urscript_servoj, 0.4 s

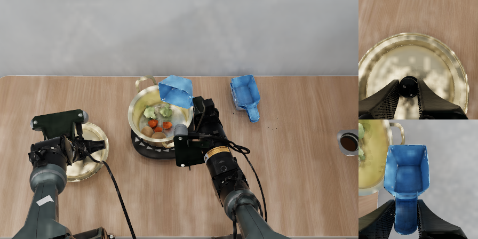R joints 7 67 -12 -13 -35 -80, 307 -80 168, 92 29 -26, 25 6 97, 25. L joints 13 70 -29 1 29 4, 239 220 78, 46 9 -88, 20 -98 0, 22. Camera -120 -42 976, 44 1 -90, 1 -100 0
servoj([0.1299, 1.1734, -0.2163, -0.2262, -0.6148, -1.3927]) # right
rq_move(191) # right
servoj([0.2262, 1.2282, -0.5024, 0.0124, 0.5125, 0.0694]) # left
rq_move(199) # left

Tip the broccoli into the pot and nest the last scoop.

servoj([0.1865, 1.1159, -0.2925, 0.0722, -0.3699, -1.2942]) # right
rq_move(255) # right
rq_move(255) # left
